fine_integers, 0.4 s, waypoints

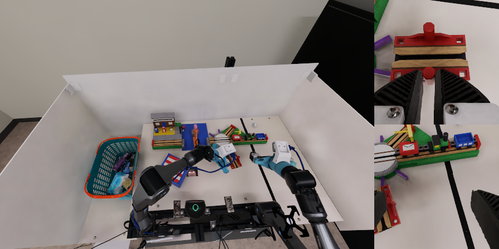R 215 -315 227, 70 -12 -70, -17 -99 0, 89. L 252 -169 112, 11 -68 -73, -99 -17 0, 11. Camera -68 77 866, 62 -3 -79, -7 -100 -1
21490,-31465,22708,28265,-2434,11877,8917,25235,-16922,11189,19454,-16417,7699,1150

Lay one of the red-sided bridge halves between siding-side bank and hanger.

21488,-31469,22708,28246,-2437,11888,9006,29652,-13801,12263,22970,-13092,9191,0
